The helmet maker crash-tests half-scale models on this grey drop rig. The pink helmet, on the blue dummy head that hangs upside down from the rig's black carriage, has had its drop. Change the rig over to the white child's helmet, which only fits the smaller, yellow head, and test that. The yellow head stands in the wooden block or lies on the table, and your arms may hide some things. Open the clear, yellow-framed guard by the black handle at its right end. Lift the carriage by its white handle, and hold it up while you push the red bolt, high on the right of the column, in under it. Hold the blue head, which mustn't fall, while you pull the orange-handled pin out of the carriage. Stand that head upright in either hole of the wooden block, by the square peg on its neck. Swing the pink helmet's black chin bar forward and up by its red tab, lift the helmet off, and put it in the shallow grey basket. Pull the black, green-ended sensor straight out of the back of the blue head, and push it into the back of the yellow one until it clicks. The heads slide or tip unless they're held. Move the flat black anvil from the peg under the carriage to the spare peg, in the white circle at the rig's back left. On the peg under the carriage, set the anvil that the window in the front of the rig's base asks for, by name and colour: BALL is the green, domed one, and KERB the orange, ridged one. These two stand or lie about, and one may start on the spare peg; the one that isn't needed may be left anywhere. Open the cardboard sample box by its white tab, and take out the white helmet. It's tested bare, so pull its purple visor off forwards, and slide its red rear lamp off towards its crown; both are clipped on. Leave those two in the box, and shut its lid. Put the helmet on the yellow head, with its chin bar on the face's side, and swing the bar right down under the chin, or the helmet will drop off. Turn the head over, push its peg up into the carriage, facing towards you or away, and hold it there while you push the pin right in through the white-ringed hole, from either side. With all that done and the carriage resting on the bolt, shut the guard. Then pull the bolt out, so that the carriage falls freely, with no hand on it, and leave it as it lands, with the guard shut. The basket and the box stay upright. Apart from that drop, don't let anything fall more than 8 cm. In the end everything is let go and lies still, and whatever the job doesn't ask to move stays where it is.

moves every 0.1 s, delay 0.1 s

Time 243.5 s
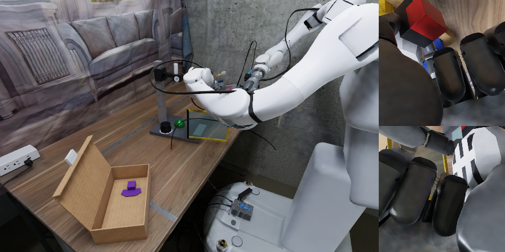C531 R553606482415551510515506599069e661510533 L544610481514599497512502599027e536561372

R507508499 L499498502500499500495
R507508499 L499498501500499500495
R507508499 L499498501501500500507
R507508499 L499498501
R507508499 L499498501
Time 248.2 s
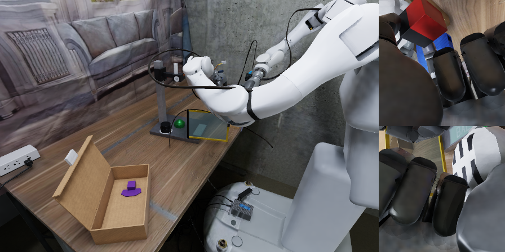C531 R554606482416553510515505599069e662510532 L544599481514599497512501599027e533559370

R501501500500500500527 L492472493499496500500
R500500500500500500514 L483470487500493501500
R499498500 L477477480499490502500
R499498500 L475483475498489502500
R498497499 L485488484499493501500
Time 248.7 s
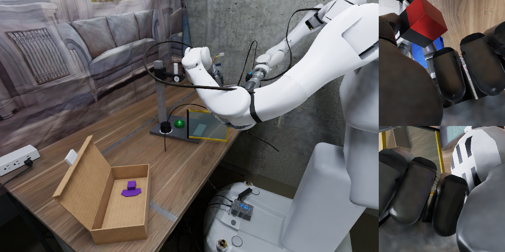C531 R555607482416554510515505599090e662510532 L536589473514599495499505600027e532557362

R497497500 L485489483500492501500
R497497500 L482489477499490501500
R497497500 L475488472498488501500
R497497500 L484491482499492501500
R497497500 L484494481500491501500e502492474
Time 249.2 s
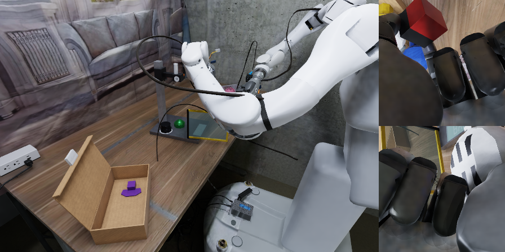C531 R555607481416554510515505599090e662510532 L527585463514599495484508598027e533556350

R498497500 L481494476500489501500e504491468
R499498500 L475494470499487501500
L485495481500492500500
R500497500499500496500 L485497481500492500500
R501496500499500492500 L482498476501489500500
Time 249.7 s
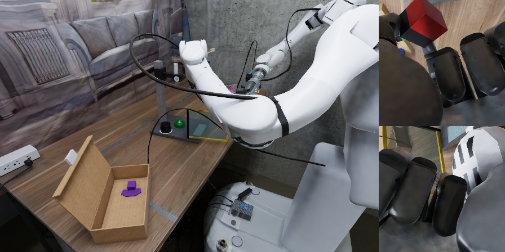C531 R556607481418556510515506599090e662509533 L519584452515599496468509594027e536553337

R500494500500499492500 L476499470500487500500
R499494500500499495500 L485499479500492500500
R499495501500499494500 L485501480501491500500
R500496500500499491500 L483502476501489500500
R499495501500499490500 L478504469500487499500
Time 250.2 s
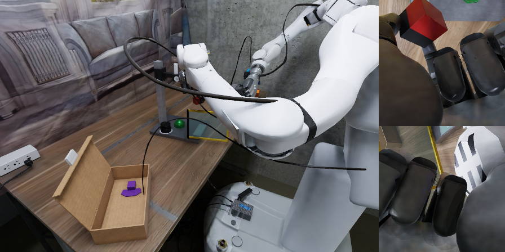C531 R557606481427568508515505599090e657505533 L509585440516599499451509587027e541549325

R498496502500499493500 L486502479501492499500
R497498503500499493500 L486504479501492500500
R498499502500500491500 L483505475501489499500
R498499502500500490500 L478507469500487499500
R499500502500499493500 L486504479500492500500
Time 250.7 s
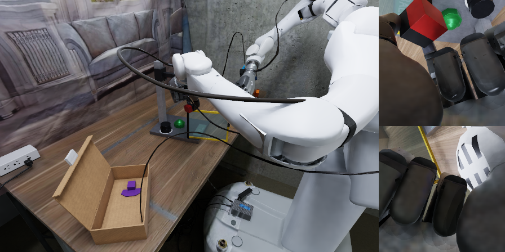C531 R556605481439579507516504599090e647498534 L501587427517598503436509577027e548545315

R497501503500499493500 L486505479501492499500
R497503502500500490500 L482507475501489499500
R495502502500500489500 L478510468501487499500
R496501502500499493500 L485506478501491499500e515508494
R496502503500499494500 L485507478501491499500e514510496
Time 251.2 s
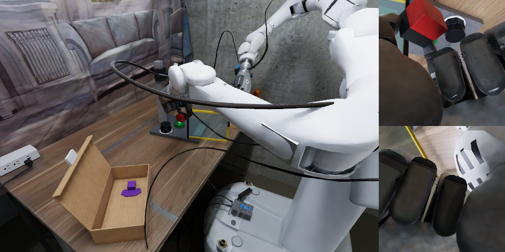C531 R555605482451587506515502599090e636494533 L493591416518598506425510566027e555544309

R497504502500500492500 L482507476501490499500
R495504502500500491500 L478510470501488498500
R496502502500500494500 L485506479501491499500
R497501502 L485506478501491499500
L482507475501490499500
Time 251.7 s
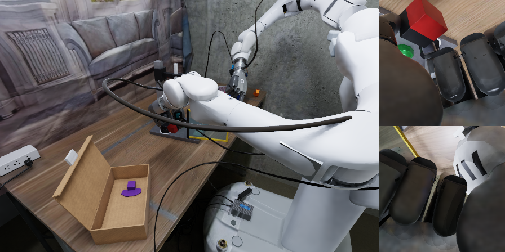C531 R554607482460592505515501599090e627493532 L486595405520597510417511554027e562547306

L478510469501488499500
L485506479501491499500
L485506479501492499500
L482507475501490500500
L478509469500488499500
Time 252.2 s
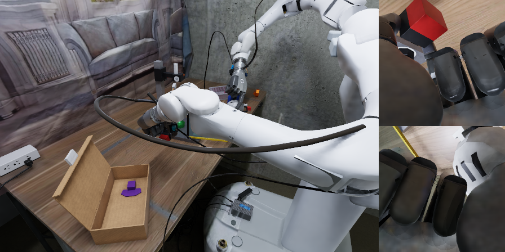C531 R554607482461592505515501599090e627493532 L478600393519597515409512539027e566549305

L486506479500492499500
L484505478500492500500
L481506474501490500500
L478508468500488499500
L485505478500492500500
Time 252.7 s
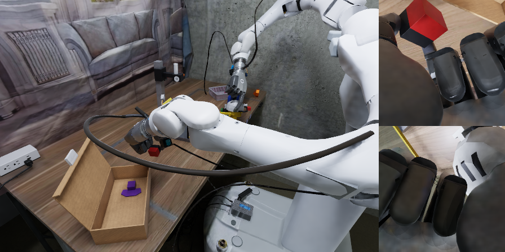C531 R554607482461592505515501599090e627493532 L470604380519597517404514524027e568551304

L485504479500493500500
L481505474500491500500
L477507468500488500500
L484503479501492500500
L484503480501492500500
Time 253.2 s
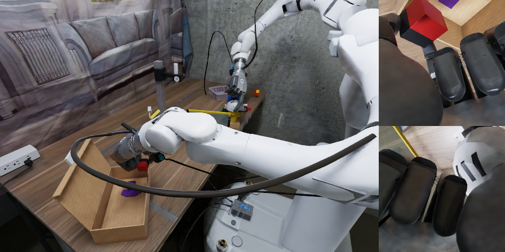C531 R554607482461592505515501599090e627493532 L462608368518597519402516511027e569551304

L480504475500491500500
L478507469500489500500
L485505479500492500500
L488513484500494500500
L487521485500494500500
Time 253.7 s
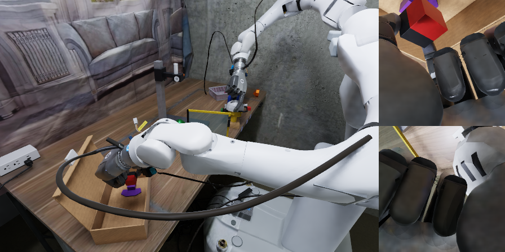C531 R554607482461592505515501599090e627493532 L454611358515597521401516497027e568552306

L490520486500495499500
L495519494
L497518499
L499519501
L499513501
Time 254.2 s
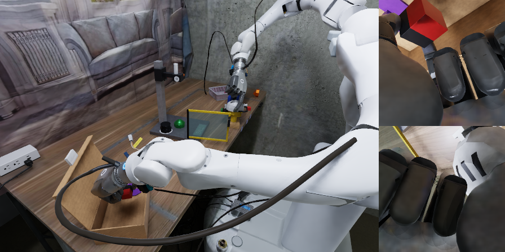C531 R554607482461592505515501599090e627493532 L452622354515596522402517493027e566555308

L499509501
L499508501
L499508501
L499507501
L498506500
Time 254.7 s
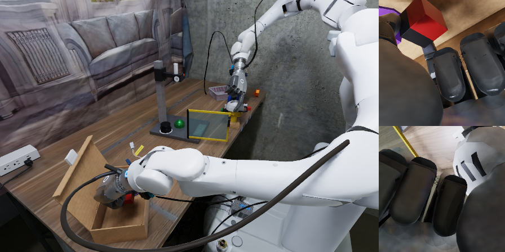C531 R554607482461592505515501599090e627493532 L452627354515596522402517493027e566556309

L498507500
L498507501
L499504501
hold
L498499501
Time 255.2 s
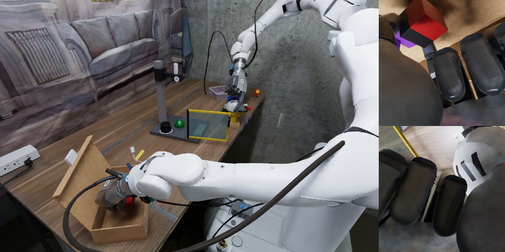C531 R554607482461592505515501599090e628493532 L452629354515596522402517493027e566557310

L498499501
L499499501
hold
L499498501
L498498501
L498498501
L498498500
L498498500
L498498500
L499498500
L499498500
R502502499501500506495 L498498500501499501526
R503503499503500512495 L499499501501499501526
R505502497502500508494 L499499501500500501514
R503500496500500502494
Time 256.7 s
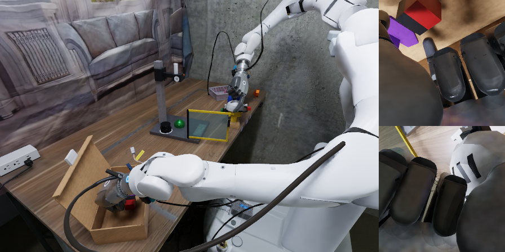C531 R555608482452587508515500599085e633494533 L452629354515596522402517493046e566557310

R499499499500500501494 L497486498
R499499501500500500494 L495473495
R500499501500500500494 L494461494
R500500501500500500494 L495459495500499502500
R499499501500500501494 L496459497499499503500
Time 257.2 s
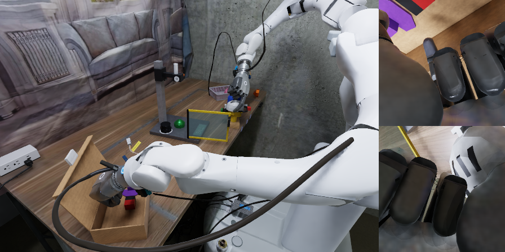C531 R555608482452587507515500599071e634495533 L451618352514596522402516493047e567554307

R499499501500500501494 L497475498
R499500501500500500494 L496475497498500508500
R499500500500500500495 L495470494496499513500
R499500500500500500495 L496472496497499512500
R500500500500500500507 L493473495496499513500
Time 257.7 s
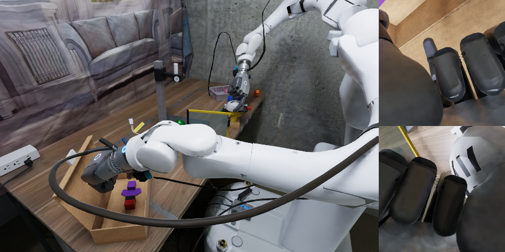C531 R555608482452587507515500599070e634495533 L448604350500598518400501491047e571552304

R500500501 L490472493495498516500
R499500501 L485469493494497518500
R499499501 L483471494494497518500
R499499500 L477474497494497518500
R499500500 L473478498493497518500
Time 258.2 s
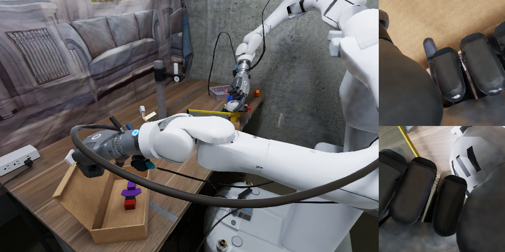C531 R555608482452588507515500599070e634495533 L440590346469595505405470488047e575553303

R499500500 L473484502494498515500
L475489504496499511500
L478492503497499508500
L482494502497499507500
L489496501498500504500
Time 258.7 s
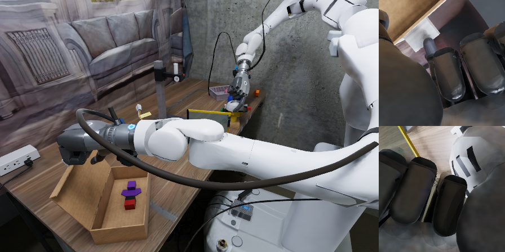C531 R555608482452587507515500599070e634495533 L428584347451587497414451489047e571554305

L491497501499500503500
L491496501499500504500
L491496502499500504500
L492497501499499503500
L492497501498499503500
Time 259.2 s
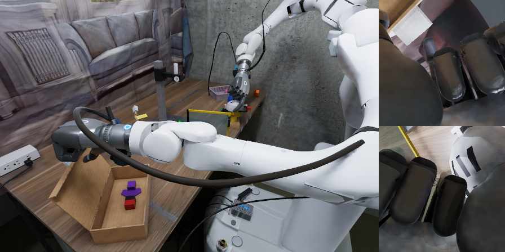C531 R555608482452587507515500599070e634495533 L424583347446584495417446490047e568555307

L492497501499500503500
L492497501499500503500
L495497500
L498498501
L499498500
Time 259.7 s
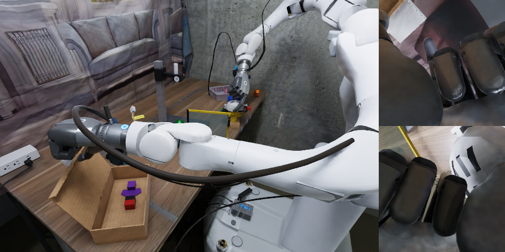C531 R555608482452587507515500599070e634495533 L422582348443582494418443491047e567556308

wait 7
L505513498
L510525497
L524524498
L534511501
L532501504
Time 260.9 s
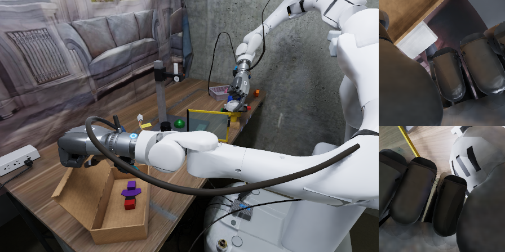C531 R555608482452587507515500599070e634495533 L429587347443582493419442491047e572557307

L533500504
L536500504
L533501503
L533504503
L536507503
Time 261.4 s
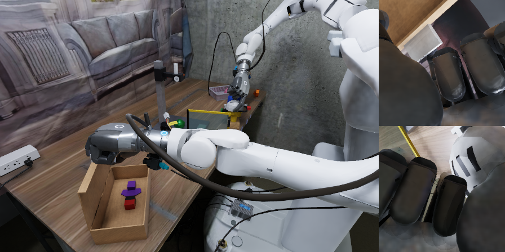C531 R555608482452587507515500599070e634495533 L444587349442582493419442491047e586557303

L533509504
L532512503
L533515503
L530517503
L528522504
